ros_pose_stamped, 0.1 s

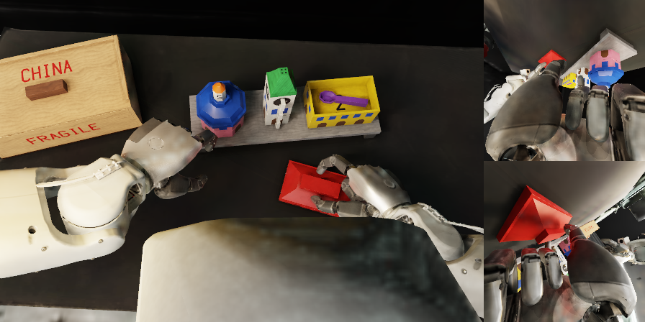R 363 -105 38, 13 63 -76, -98 21 1, 44, tips -58 -64 202, -55 -118 202, -28 -75 100, -8 -78 93, 10 -86 82. L 366 114 143, 16 -28 -94, 97 -15 21, 40, tips -50 71 197, -48 121 197, -26 77 97, -6 79 93, 13 86 84. Camera 175 37 783, 30 2 -96, 6 -100 0
right_pose: {position: {x: 0.3628, y: -0.1049, z: 0.0377}, orientation: {x: -0.588, y: 0.733, z: 0.218, w: 0.265}}
right_gripper: {position: 0.0438}
right_thumb: {thumb_x: -0.0578, thumb_y: -0.0637, thumb_z: 0.2016}
right_index: {index_x: -0.0554, index_y: -0.1183, index_z: 0.2019}
right_middle: {middle_x: -0.0283, middle_y: -0.0748, middle_z: 0.0996}
right_ring: {ring_x: -0.0083, ring_y: -0.0778, ring_z: 0.0934}
right_little: {little_x: 0.0099, little_y: -0.0857, little_z: 0.0817}
left_pose: {position: {x: 0.3660, y: 0.1144, z: 0.1428}, orientation: {x: 0.758, y: 0.631, z: -0.029, w: 0.164}}
left_gripper: {position: 0.0398}
left_thumb: {thumb_x: -0.0500, thumb_y: 0.0715, thumb_z: 0.1966}
left_index: {index_x: -0.0478, index_y: 0.1208, index_z: 0.1971}
left_middle: {middle_x: -0.0260, middle_y: 0.0773, middle_z: 0.0973}
left_ring: {ring_x: -0.0055, ring_y: 0.0794, ring_z: 0.0931}
left_little: {little_x: 0.0131, little_y: 0.0864, little_z: 0.0839}

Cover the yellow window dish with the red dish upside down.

right_pose: {position: {x: 0.3627, y: -0.1040, z: 0.0357}, orientation: {x: -0.589, y: 0.732, z: 0.219, w: 0.265}}
right_gripper: {position: 0.0405}
left_pose: {position: {x: 0.3663, y: 0.1143, z: 0.1430}, orientation: {x: 0.758, y: 0.631, z: -0.028, w: 0.164}}
left_gripper: {position: 0.0430}
left_thumb: {thumb_x: -0.0500, thumb_y: 0.0717, thumb_z: 0.1966}
left_index: {index_x: -0.0477, index_y: 0.1206, index_z: 0.1971}
